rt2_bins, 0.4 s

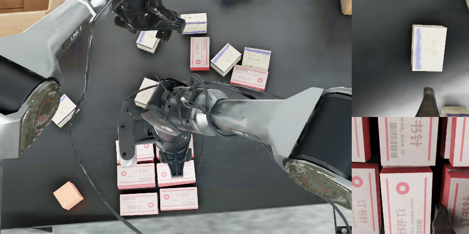R 205 26 39, 0 0 -100, 100 4 0, 38. L 410 62 97, 7 -6 -100, -38 -92 3, 53. Camera -3 -1 853, 31 3 -95, -3 -100 -4

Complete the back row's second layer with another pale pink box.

0 128 127 128 128 128 128 126 128 128 128 128 128 128 119
